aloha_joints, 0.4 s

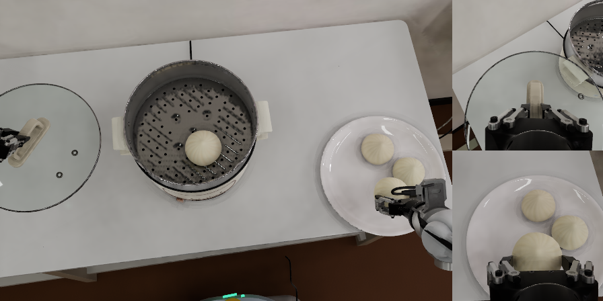R joints 53 19 -134 108 113 -4 22, 420 -398 83, 46 1 -89, 2 -100 0, 77. L joints -84 -42 147 -89 -98 20 31, 551 398 308, 38 -26 -89, -56 -83 0, 18. Camera 188 18 1241, 31 -2 -95, -8 -100 0
[-1.470, -0.740, 2.572, -1.560, -1.713, 0.354, 0.538, 0.20, 0.923, 0.326, -2.336, 1.877, 1.969, -0.077, 0.379, 0.85]

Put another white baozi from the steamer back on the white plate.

[-1.470, -0.740, 2.572, -1.560, -1.713, 0.354, 0.538, 0.00, 0.917, 0.321, -2.343, 1.865, 1.959, -0.075, 0.370, 0.82]
